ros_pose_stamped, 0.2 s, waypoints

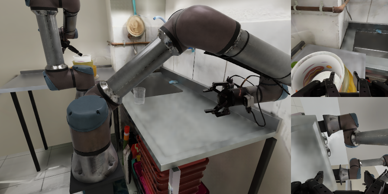R 478 -230 151, -89 41 -18, -11 19 98, 88. L -12 748 254, 71 20 -67, 25 -97 -3, 44. Camera 8 -755 442, 33 87 -38, 94 -35 0
right_pose: {position: {x: 0.4777, y: -0.2301, z: 0.1509}, orientation: {x: 0.371, y: -0.673, z: -0.515, w: 0.380}}
right_gripper: {position: 0.0876}
left_pose: {position: {x: -0.0120, y: 0.7480, z: 0.2539}, orientation: {x: -0.908, y: -0.108, z: -0.400, w: 0.065}}
left_gripper: {position: 0.0444}

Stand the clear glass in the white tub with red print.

right_pose: {position: {x: 0.4778, y: -0.2304, z: 0.1515}, orientation: {x: 0.369, y: -0.674, z: -0.517, w: 0.377}}
left_pose: {position: {x: -0.0107, y: 0.7480, z: 0.2551}, orientation: {x: -0.907, y: -0.108, z: -0.401, w: 0.065}}
left_gripper: {position: 0.0438}
